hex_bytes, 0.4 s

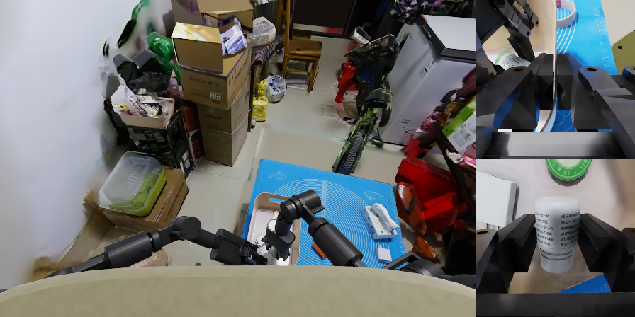R 137 916 289, 0 100 -1, 73 0 -69, 35. L 83 856 235, 76 64 -10, -22 11 -97, 3. Base. Camera 969, 0 77 64, 100 0 0

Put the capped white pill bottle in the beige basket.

80E80391C8028037F8A3D800800800800800800FFF800800800
